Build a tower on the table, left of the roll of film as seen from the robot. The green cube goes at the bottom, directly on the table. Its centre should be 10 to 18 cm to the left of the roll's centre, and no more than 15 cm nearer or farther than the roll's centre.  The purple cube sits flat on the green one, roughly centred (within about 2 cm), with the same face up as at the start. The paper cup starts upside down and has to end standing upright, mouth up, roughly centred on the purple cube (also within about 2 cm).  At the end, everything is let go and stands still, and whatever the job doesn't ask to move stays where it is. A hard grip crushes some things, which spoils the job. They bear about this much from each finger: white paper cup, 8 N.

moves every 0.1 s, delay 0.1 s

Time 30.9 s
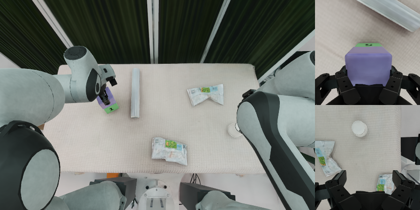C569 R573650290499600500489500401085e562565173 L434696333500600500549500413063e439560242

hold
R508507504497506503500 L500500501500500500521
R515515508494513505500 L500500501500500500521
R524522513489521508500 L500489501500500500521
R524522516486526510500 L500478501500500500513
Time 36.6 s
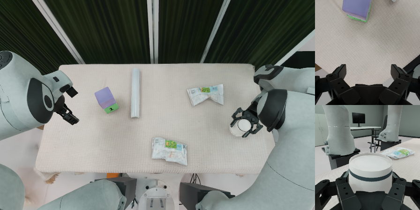C569 R595703292430517431430500572062e593605279 L413664300500600500571500430084e455562195

R499497499
R500503499
R500502500
hold
hold
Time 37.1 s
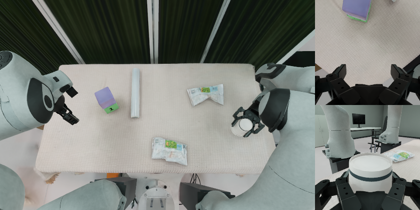C569 R595701292430517431430500571062e591602278 L413664300500600500571500430084e455562195

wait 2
R487498502503500503500
R475496505505500505500
R455492510510501509500
R445489513514502513500
R440488512517503516500
R441489512519503517500
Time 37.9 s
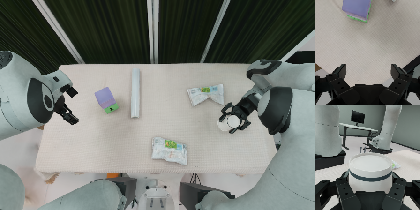C569 R575697296426516435433475570062e587596276 L413664300500600500571500430084e455562195

R441490512521504519500
R441489513523504520500
R441489512525504521500
R441489513526503522500
R441488513527503522500
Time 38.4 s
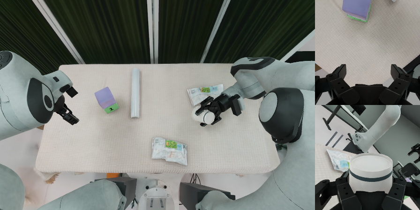C569 R546692303418512445454429554062e582588272 L413664300500600500571500430084e455562195

R441489514528504523500
R442488513528505523500
R442489513528504522500
R443489514529504522500
R442489514530504522500
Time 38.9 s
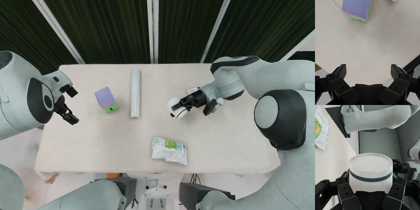C569 R515685309412502453495400507062e577587271 L413664300500600500571500430084e455562195

R442490514530504522500
R442489515530503521500
R442489516529503520500
R441489516529503520500
R441489515528503519500
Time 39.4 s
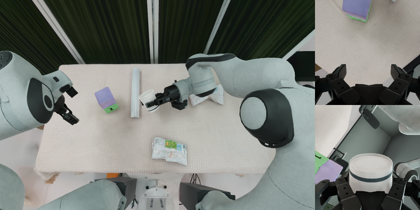C569 R480678317411489456536424446062e570593277 L413664300500600500571500430084e455562195

R441489515527503518500
R442488516525503516500
R442488516524503515500
R442490516522503514500
R441491516520502512500
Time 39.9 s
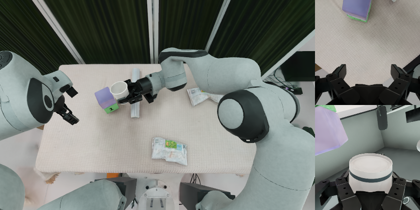C569 R449672324413484453549473417062e559603283 L413664300500600500571500430084e455562195

R447500515516502510500
R454508514513501508500
R476515509506501504500
R492516506
R503511503
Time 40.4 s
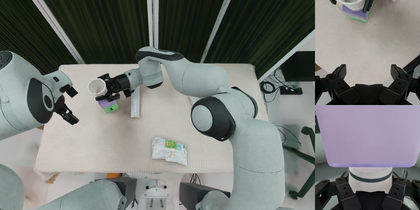C569 R426676328414483452549499413062e547618286 L413664300500600500571500430084e455562195

R502508502
R500504500
hold
hold
hold
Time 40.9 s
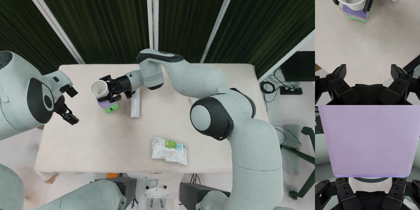C569 R427679329414483452549499413062e547620287 L413664300500600500571500430084e455562195

R500499501500500500523
R500499501500500500523
R510499506500500500520
R521498512500500500511
R535493519
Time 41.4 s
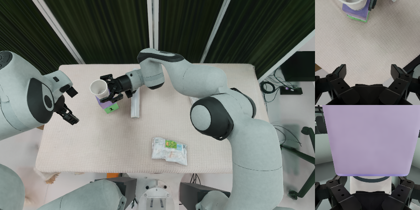C569 R429679330414483452549500413084e548620287 L413664300500600500571500430084e455562195

R541489522
R538481520
R534476518
R524475513
R518479509
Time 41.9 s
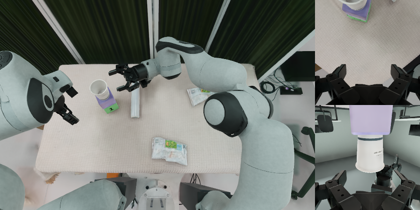C569 R448670341414483452549500413085e557617287 L413664300500600500571500430084e455562195

R508490503
R502498499
R499501498
hold
hold
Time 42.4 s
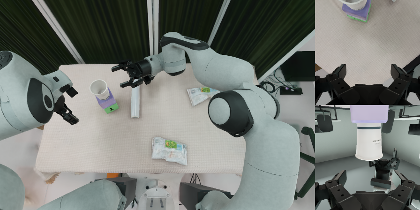C569 R451666343414483452549499413085e559614287 L413664300500600500571500430084e455562195

hold
hold
hold
hold
hold
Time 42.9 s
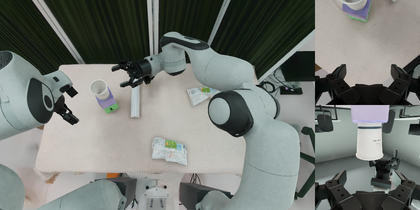C569 R451666343414483452549499413085e559614287 L413664300500600500571500430084e455562195

hold
hold
hold
hold
hold
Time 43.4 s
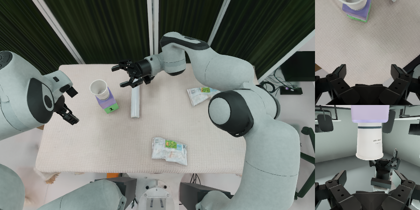C569 R451666343414483452549499413085e559614287 L413664300500600500571500430084e455562195

hold
hold
hold
hold
hold
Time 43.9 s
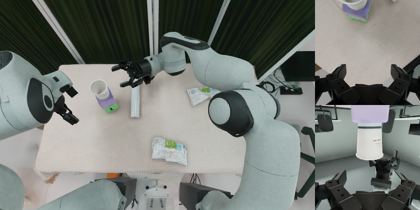C569 R451666343414483452549499413085e559614287 L413664300500600500571500430084e455562195

done
